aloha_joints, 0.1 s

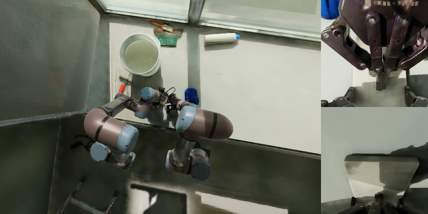R joints 86 -46 146 -195 -48 -81, 366 -16 25, 12 67 -73, -98 18 0, 0. L joints -104 -123 -133 -13 75 -93, 372 7 7, -5 -24 -97, -98 18 0, 82. Camera 384 -91 1387, -6 7 -100, 16 -98 -8
[-1.815, -2.155, -2.313, -0.233, 1.313, -1.626, 0.94, 1.499, -0.809, 2.553, -3.409, -0.831, -1.417, 0.00]

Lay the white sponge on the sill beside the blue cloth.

[-1.808, -2.101, -2.320, -0.282, 1.313, -1.619, 1.00, 1.499, -0.809, 2.553, -3.409, -0.831, -1.417, 0.00]
